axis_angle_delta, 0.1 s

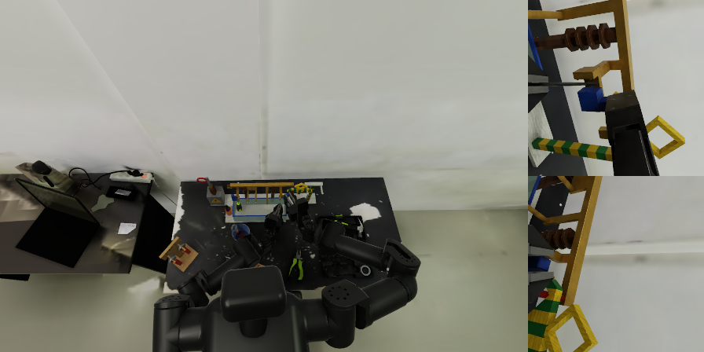R 483 -170 239, 90 27 -35, 29 -96 0, 15. L 463 -130 157, 88 -40 -26, -42 -91 0, 3. Camera 44 -28 1300, 46 -3 -89, -6 -100 0

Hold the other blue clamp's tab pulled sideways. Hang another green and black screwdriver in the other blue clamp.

right position: 0.0 -0.3 0.0; rotation: -0.13 -0.05 -0.99 0.4; gripper: 0.0
left position: 0.7 -0.9 0.0; rotation: 0.76 -0.55 -0.34 0.2; gripper: 0.0
